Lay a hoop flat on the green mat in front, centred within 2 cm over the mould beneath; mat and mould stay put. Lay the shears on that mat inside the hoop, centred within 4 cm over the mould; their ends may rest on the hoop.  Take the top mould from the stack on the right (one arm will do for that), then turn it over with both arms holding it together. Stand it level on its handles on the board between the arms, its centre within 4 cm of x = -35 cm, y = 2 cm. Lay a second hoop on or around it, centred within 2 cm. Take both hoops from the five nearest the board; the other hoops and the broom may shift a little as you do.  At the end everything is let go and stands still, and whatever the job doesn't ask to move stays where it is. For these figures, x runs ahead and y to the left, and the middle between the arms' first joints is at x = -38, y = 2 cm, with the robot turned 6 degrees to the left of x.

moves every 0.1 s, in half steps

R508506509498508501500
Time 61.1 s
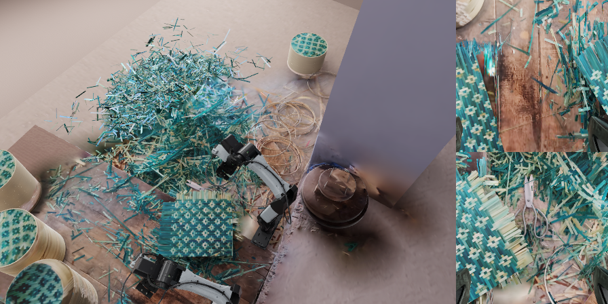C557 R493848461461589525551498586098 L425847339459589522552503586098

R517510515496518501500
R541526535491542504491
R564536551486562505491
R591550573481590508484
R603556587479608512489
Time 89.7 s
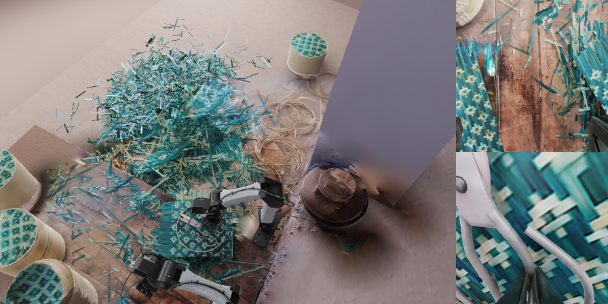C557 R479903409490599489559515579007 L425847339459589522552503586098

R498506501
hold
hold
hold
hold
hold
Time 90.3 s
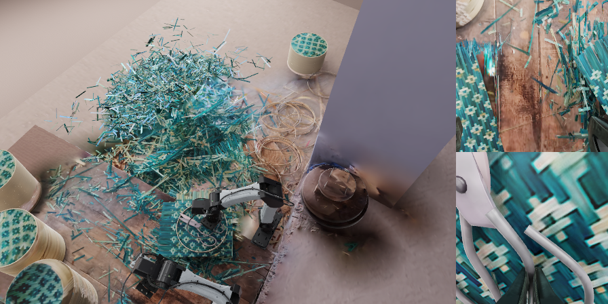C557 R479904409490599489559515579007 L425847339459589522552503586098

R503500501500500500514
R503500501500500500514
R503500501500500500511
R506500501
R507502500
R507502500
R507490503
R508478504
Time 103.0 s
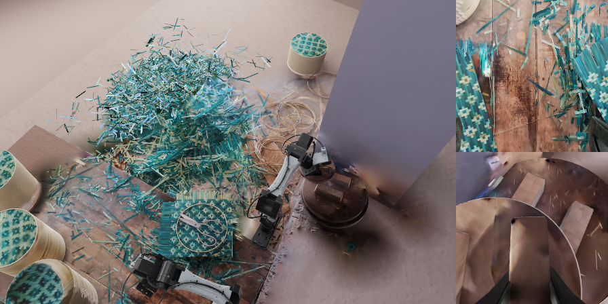C557 R605854459570571499508491401025 L425850341460588526550497587098

R383498662516378509490 L513516593566498494492
R368490655516376506490 L518508616581500488492
R353484646518374505490 L527506632591504481491
R340482638519372506490 L531500638597508475495
R325480624520370508490 L539494636593514470493
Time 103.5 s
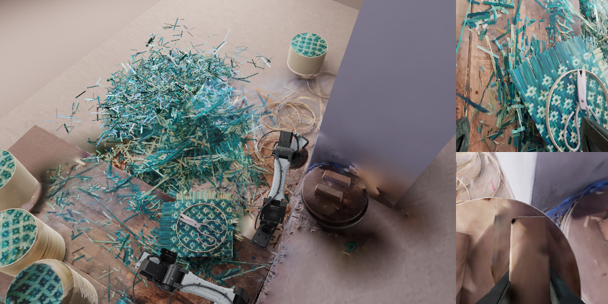C557 R581857484552574542571488431025 L431859360472573562545453576086

R313476613520368511490 L545484629591520470495
R299472596521368513490 L548478617581524469494
R290468583522366514490 L552476605575526468500
R280470561520368518490 L555472591566530469494
R273474543516368520490 L560474580560532471500
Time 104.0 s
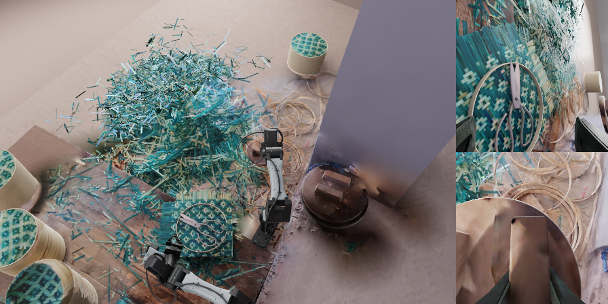C557 R550859496513576563599488494025 L441863379496545589535417544076

R272476510514366524490 L561472568554534473495
R272476478512364525490 L562476559547534473500
R278470443512362528490 L561478550541534475500
R279472418510360529490 L559484544536534475500
R289476392505356528490 L556488537530534477495
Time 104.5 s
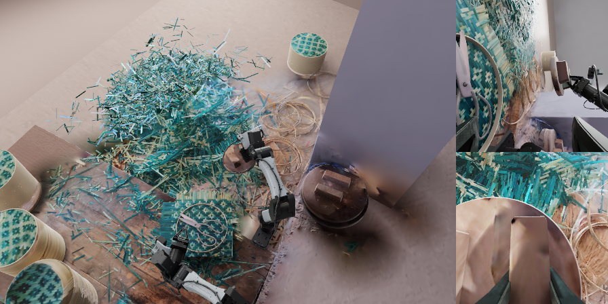C557 R517861491471578556579488559025 L453865389519523595522404518072

R299482368499352527490 L555490531526534478495
R316486344494350526490 L551488526524532481500
R330484325488350525490 L552490520522532483500
R349474307483348528490 L549492515519530485500
R365464294479348529490 L545490513517528489500
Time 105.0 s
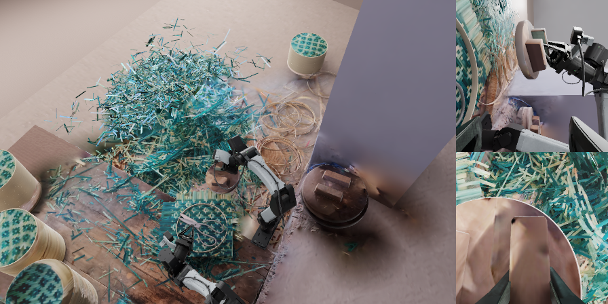C557 R489868469447583517512488599025 L461867394538509592508401506068

R393456283472352534490 L543490507514526493495
R421454271465356534490 L543492502513524494495
R452450274457370536490 L544496497510524493500
R473444283450382534490 L543500495505524494500
R490438308445404533490 L537500494505520497500
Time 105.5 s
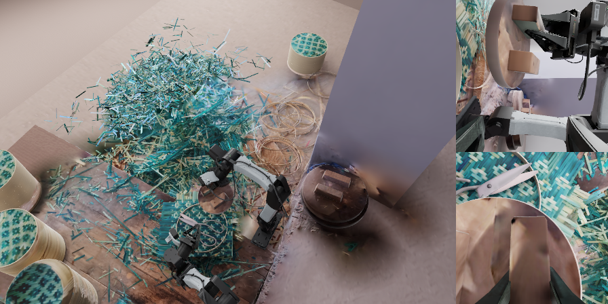C557 R476869441452584475440489579025 L468867395550502587502400501064

R499432329443420529490 L529500492503516498500
R506430356441442528490 L520502494502512499500
R509430375441456523490 L514502495502508499500
R510434394440470519490 L511502498
R508436405441480516490 L509502499
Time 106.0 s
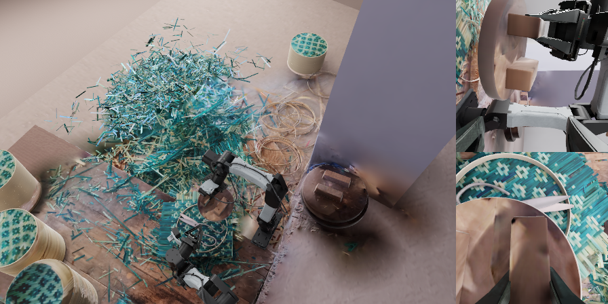C557 R475868431458582462420486559025 L470867394554501584501400500064

R508438412441486513490 L508504497
R508436412440488512490 L508504497
R506436413440490512490 L506506498
R506436413440490512490 L504504499
R507440415440490512490
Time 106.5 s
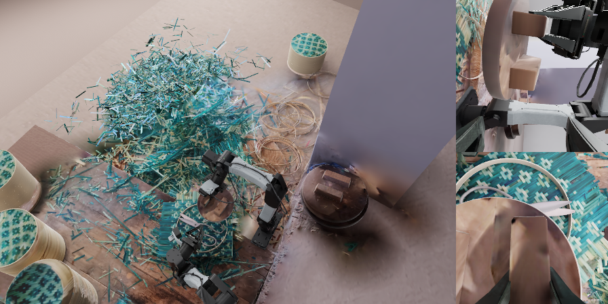C557 R475866430458581459419486557025 L471867394555500583501400500064

R509446421444492509490
R506450428447494507490
R503454437452496508490
R499456445456498510490
R496462452462498511490
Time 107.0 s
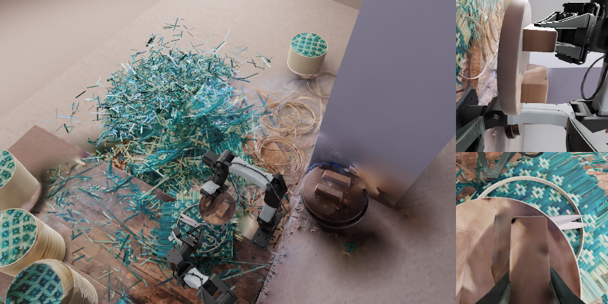C557 R477864425459577450418493556025 L471867394555500583501400499064

R493466458466498511490
R492470467471500510490
R491472472476500511490
R490476478480500509490
R492482481484500508490
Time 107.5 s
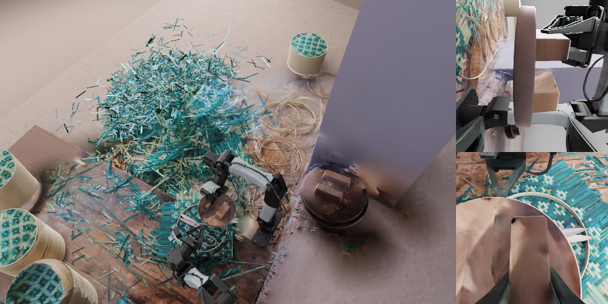C557 R477862421458571444417496556025 L471867394555500583501400499064

R494486487487500506490
R496490491491500504490
R498494494494500502490
R499498496
hold
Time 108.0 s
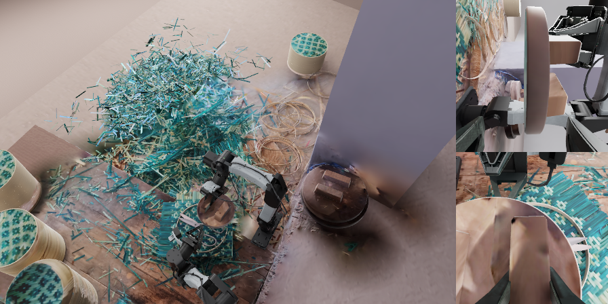C557 R476860420456567440417496556025 L471867394555500583501400499064

hold
hold
L504498509
L511498519
L523496545
L531494566
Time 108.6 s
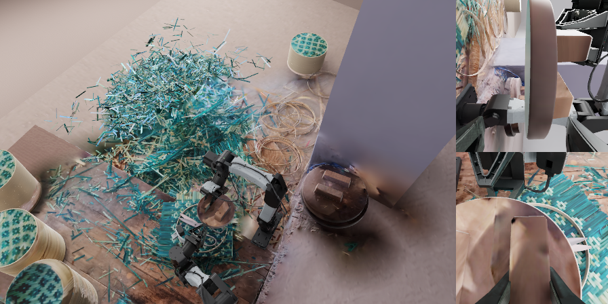C557 R476860420456567440417496556025 L476868397558501581500400501064

L528490573501494502500
L518482572504490502500
L502482557505488504500
L496484544504488502500
L489482530505490504500
